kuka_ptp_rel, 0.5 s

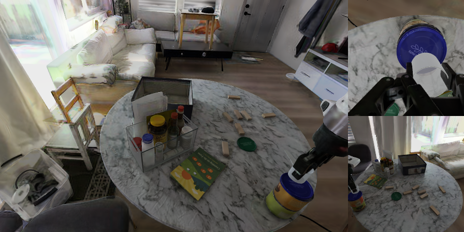R joints -3 -27 -1 -161 -1 136 10, 357 -28 181, 1 0 -100, 25 97 0, 45. Camera 380 451 578, 59 -51 -62, -61 -79 7

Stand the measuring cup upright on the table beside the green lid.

PTP_REL {A1 0.02, A2 -0.05, A3 0.01, A4 0.09, A5 0.00, A6 -0.12, A7 0.03}
GRIP(5.4)
